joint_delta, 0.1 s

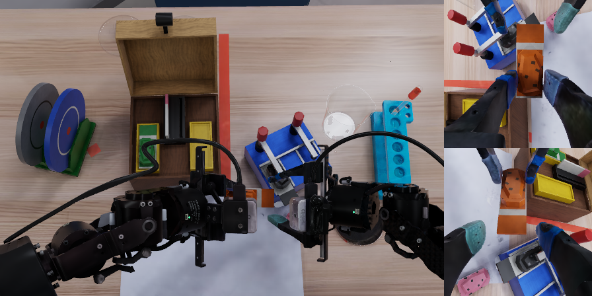R joints 19 49 -54 81 -13 28 29, 254 -67 116, 24 83 -50, 90 0 44, 50. L joints -28 -39 68 101 -5 -23 25, 250 -16 126, 32 -64 -70, -90 2 -44, 24. Camera 29 10 901, 36 0 -93, -1 -100 0

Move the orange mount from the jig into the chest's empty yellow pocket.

R497507502503503500502501 L500500500500500500500476
